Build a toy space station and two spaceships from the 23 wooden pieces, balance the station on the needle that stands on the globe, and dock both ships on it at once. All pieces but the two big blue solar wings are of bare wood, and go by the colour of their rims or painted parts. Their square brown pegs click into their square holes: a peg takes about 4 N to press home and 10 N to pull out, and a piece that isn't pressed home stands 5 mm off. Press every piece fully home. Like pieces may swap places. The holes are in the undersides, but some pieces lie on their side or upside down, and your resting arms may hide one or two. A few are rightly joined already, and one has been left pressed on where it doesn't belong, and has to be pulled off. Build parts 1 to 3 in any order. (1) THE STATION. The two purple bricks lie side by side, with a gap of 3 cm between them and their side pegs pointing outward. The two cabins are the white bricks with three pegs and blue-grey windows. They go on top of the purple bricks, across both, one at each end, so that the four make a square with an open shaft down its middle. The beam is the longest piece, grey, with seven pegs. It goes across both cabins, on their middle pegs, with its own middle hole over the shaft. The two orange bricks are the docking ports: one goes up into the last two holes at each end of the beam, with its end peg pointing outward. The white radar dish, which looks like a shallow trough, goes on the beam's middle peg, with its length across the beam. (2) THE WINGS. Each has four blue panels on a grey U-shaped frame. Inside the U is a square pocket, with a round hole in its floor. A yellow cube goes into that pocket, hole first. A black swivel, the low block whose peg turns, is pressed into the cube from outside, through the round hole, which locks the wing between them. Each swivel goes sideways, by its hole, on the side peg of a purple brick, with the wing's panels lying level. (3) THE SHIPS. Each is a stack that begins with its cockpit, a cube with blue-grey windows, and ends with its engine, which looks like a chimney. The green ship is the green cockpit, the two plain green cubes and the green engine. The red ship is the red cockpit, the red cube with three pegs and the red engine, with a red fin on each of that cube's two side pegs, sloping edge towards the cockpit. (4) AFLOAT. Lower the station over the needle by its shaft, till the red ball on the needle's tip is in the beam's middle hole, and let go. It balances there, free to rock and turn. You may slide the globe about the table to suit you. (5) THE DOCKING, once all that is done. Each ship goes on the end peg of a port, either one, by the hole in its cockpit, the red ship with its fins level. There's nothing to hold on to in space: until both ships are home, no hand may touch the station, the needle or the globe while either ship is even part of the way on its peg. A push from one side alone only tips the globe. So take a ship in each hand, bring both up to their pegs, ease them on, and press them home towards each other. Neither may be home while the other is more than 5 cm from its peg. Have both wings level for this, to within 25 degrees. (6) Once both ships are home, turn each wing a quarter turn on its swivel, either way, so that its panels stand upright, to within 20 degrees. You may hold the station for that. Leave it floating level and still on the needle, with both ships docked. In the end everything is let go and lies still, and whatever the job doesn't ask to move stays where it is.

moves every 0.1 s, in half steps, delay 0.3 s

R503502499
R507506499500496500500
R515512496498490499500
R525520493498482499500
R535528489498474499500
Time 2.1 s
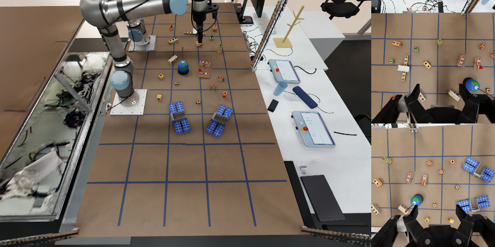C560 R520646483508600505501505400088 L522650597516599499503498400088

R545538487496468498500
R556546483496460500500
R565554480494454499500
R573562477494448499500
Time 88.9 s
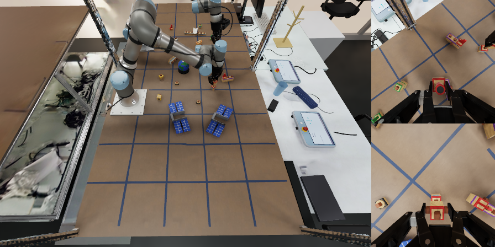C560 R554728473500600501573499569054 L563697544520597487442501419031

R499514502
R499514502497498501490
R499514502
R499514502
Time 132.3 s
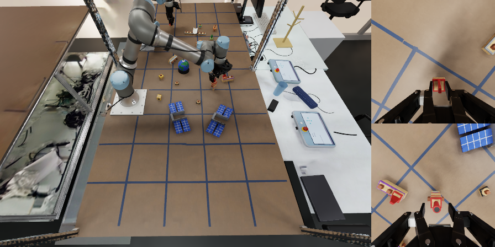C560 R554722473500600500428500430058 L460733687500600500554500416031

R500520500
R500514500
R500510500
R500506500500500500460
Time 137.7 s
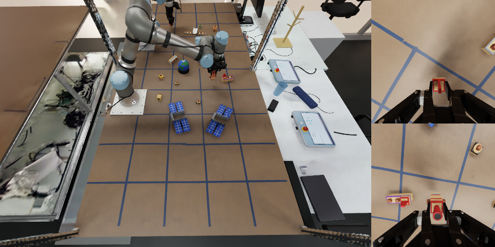C560 R551716484499600509401500486031 L460733687500600500554500416031

R483486554511584514490
R482486556513586516490
R482486556513586516490
R481486555512586518490
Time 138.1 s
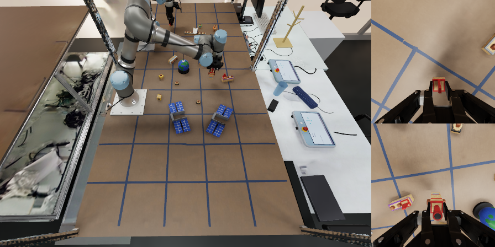C560 R550715491498599514402496520031 L460733687500600500554500416031

R481484555511586520490
R481484555511584520490
R481484555510584522490
R479484552510582522490
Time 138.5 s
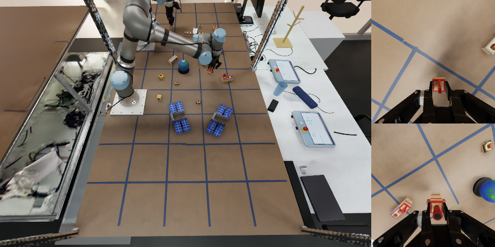C560 R548714497497598519416487553031 L460733687500600500554500416031

R480484550509580524490
R480484550509578524490
R481484548509576524490
R480484546509572524490
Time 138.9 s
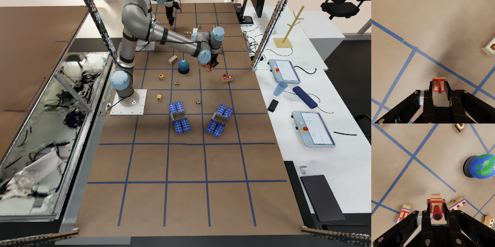C560 R546712503497597525441478578031 L460733687500600500554500416031

R481484544509570524490
R482484542509566524490
R485484539507562523490
R486486537506556520490
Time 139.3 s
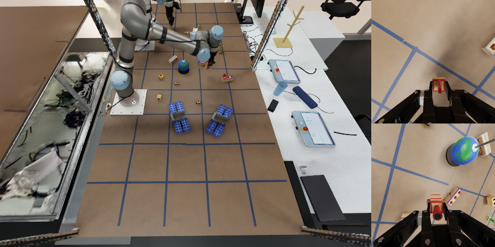C560 R543711509496595529471471591031 L460733687500600500554500416031

R486486533506552520490
R486488531505546518490
R488488528505542518490
R490490524504536515490
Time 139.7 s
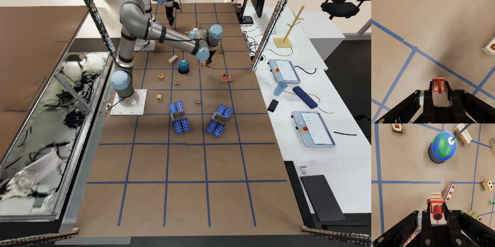C560 R542709514495594534499466594031 L460733687500600500554500416031

R491490520503530512490
R493492517502522510490
R495494511501516507490
R497494507500510504490
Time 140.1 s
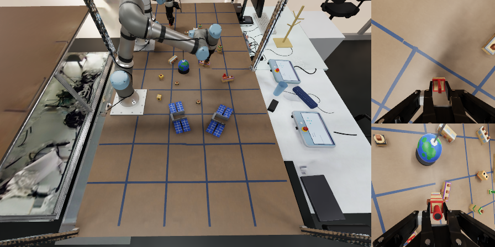C560 R540708517495593537518465592031 L460733687500600500554500416031

R496496505501506503490
R498496504
R499496502
hold
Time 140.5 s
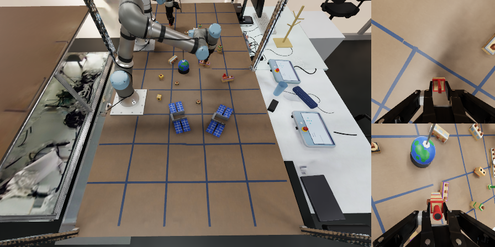C560 R540708518494592538527465590031 L460733687500600500554500416031

hold
hold
hold
R499500502499502502490
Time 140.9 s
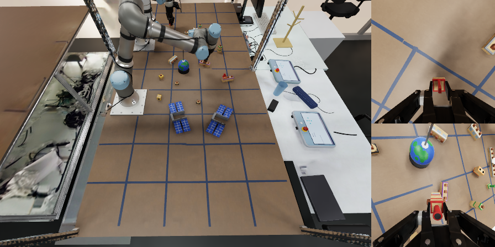C560 R539707519494592538528465589031 L460733687500600500554500416031

R498498506501508503490
R496498509502514505490
R494496513502520510490
R493494517503526512490
R491492520503530514490
R488492523504536517490
R487490525504542521490
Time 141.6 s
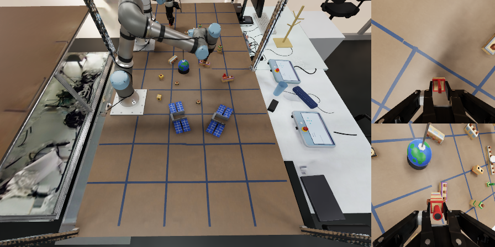C560 R539707519494592539533465588031 L460733687500600500554500416031

R485490529505546524490
R484488532506552527490
R483486534505556528490
R480486537505560533490
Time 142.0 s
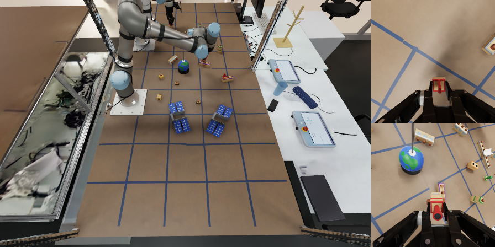C560 R538706522494591541548467581031 L460733687500600500554500416031

R479484539505562535490
R478484541506564537490
R477482542505566539490
R477482542506568542490
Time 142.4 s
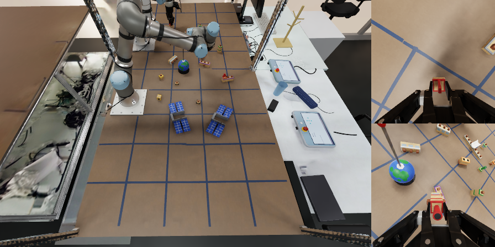C560 R536705526493589545569472567031 L460733687500600500554500416031

R475482543505570544490
R475480543504572545490
R474480545503572547490
R472480544503574549490
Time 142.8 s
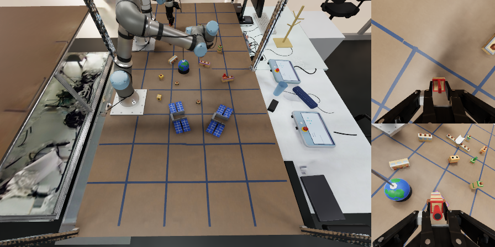C560 R533702531491587549588484545031 L460733687500600500554500416031

R472478544504572552490
R472478544503572554490
R472478544503572554490
R473478543502570555490
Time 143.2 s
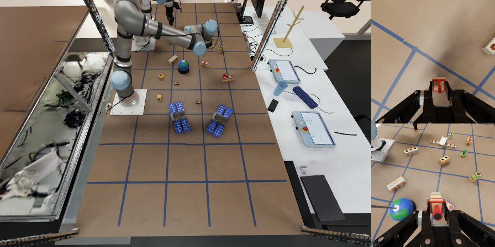C560 R530700536490584553599502516031 L460733687500600500554500416031

R471478542500570555490
R472478540500568555490
R472478540500566555490
R472478538498562554490
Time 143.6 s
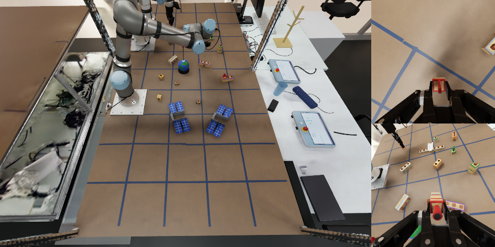C560 R526697542488581557596524486031 L460733687500600500554500416031

R472478538499560552490
R473480536499558552490
R474480535498554549490
R476480531498552549490
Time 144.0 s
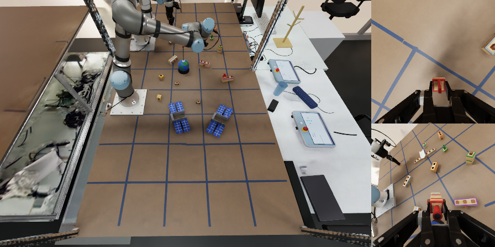C560 R523695546487578561581544461031 L460733687500600500554500416031

R478482530498548545490
R480482526499544543490
R481484524498540540490
R481486522497536536490
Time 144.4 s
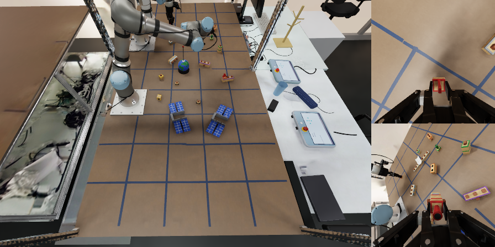C560 R519692551485576564558559444031 L460733687500600500554500416031

R483488519499532532490
R486490518499528528490
R489492515499522523490
R493492512498518519490
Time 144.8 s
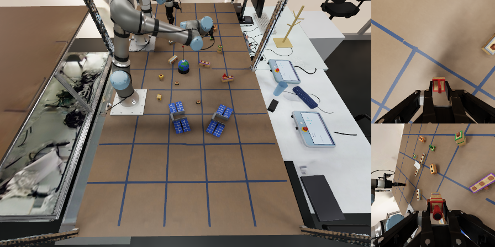C560 R517690554483573566537567435031 L460733687500600500554500416031

R494494508499512513490
R496496505499508508490
R498496504500504504490
hold
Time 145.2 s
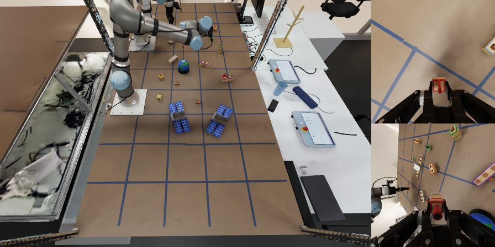C560 R515689555482572567523569432031 L460733687500600500554500416031

hold
hold
hold
L509498493498506499490
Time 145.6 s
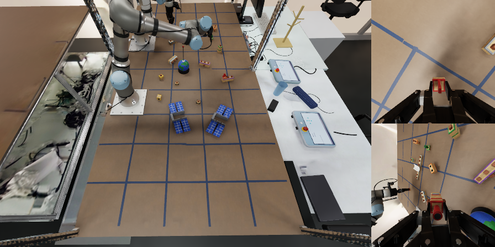C560 R515689556482572567519570431031 L460733687500600500554500416031

L539490476496518494490
L580480447493540486490
L629464410489564476490
L673446364485590465490
L704426312481612454490
L666438339484592462490
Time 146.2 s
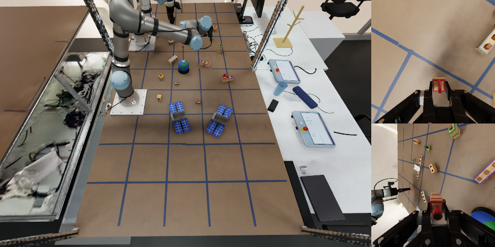C560 R515688556482572568519570431031 L465733684502600498548497412031

L671420297482606455490
L620438345486578468490
L631418295483594458490
L633396246479610449490
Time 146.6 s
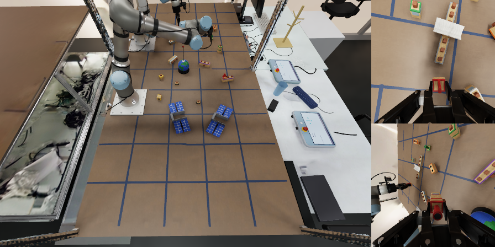C560 R515688556482572568519570431031 L486726666515598488509486401031

L605412284483592458490
L598390240480604452490
L565416306485576465490
L557396265480588456490
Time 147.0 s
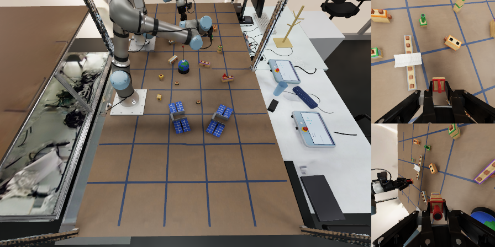C560 R515688556482572568519570431031 L503717642524593473468481407031

L540382238478594451490
L526402285480576461490
L510392271477580457490
L496394280478574460490
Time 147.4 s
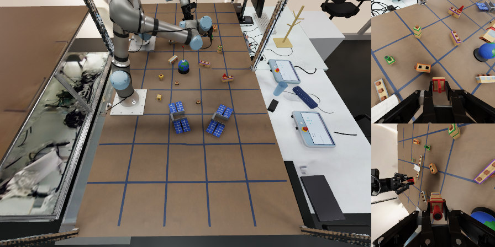C560 R515688556482572568519570431031 L512705614526586456433484427031

L486398296478570460490
L485416334483556469490
L486440387488538477490
L490464432493522486490
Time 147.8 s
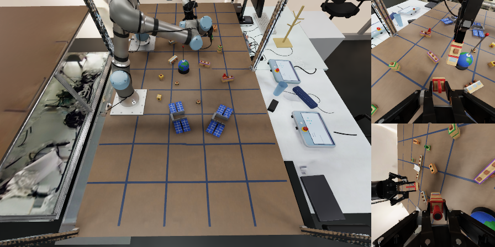C560 R515688556482572567519570431031 L515693587523577440411492455031

L494480465496512494490
L496488483497506497490
L499494493
L500496496
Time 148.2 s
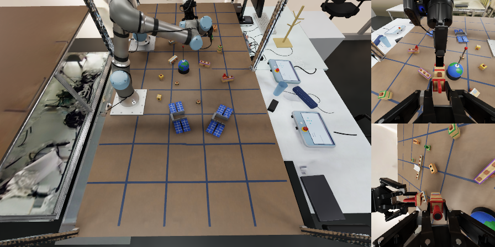C560 R515688556482572567519570431031 L513685571519571432404500473031

hold
hold
hold
hold
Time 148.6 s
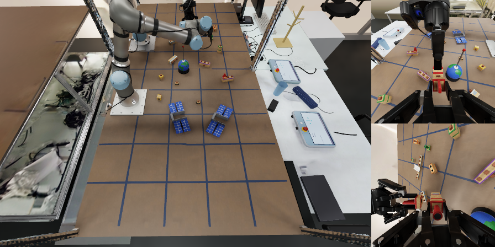C560 R515688556482572567519570431031 L513684569518570431403501475031

hold
L502504496
L501506492
L503510488
L504512486
L502514486501498503490
L501514487
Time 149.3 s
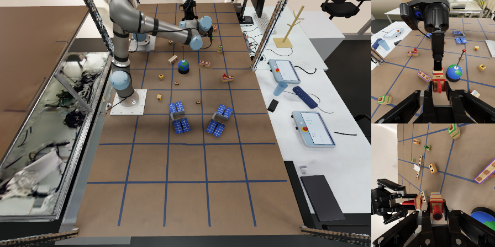C560 R515688556482572567519570431031 L513683569519570431403501475031

L500512491
L501512494
L500510496
L500508496
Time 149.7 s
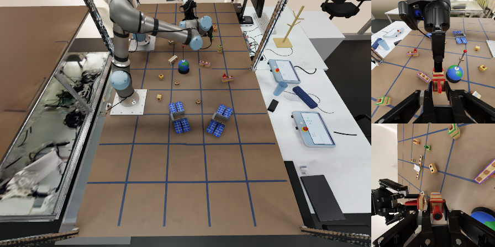C560 R515688556482572567519570431031 L514684567519570431403501475031

L500508496
L499508497
L499508497
L499508497
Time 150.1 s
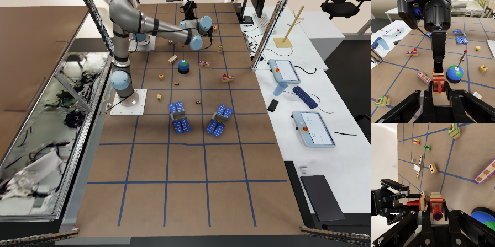C560 R515688556482572567519570431031 L514685566519570431403501474031

L499506497
L499506497
L499506497
L501506498
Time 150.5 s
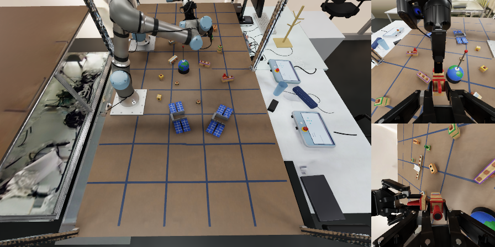C560 R515688556482572567519570431031 L514685566519570431403501474031

L501506498
L501504498
hold
L501502498
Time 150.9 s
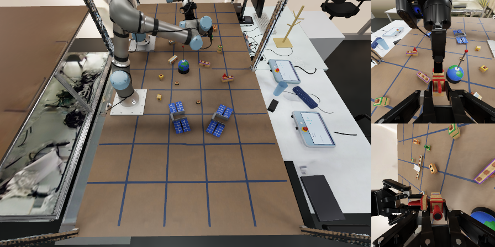C560 R515688556482572567519570431031 L514686565519570431403500474031

L501504498
L501504498
L502504496
L502504496
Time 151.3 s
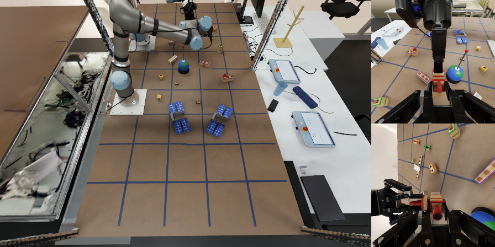C560 R515688556482572567519570431031 L514686565519570431403500474031

L502504496
L502504496
L502504496
L501502498
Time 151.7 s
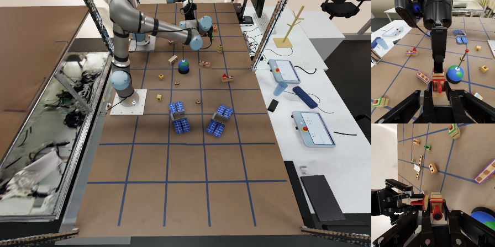C560 R515688556482572567519570431031 L514687565519570431403500474031

L501502498
hold
L501502498
hold
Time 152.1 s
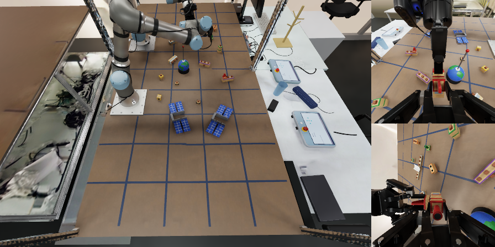C560 R515688556482572567519570431031 L514688564519570431403500474031

hold
L501502498
hold
L501502498
hold
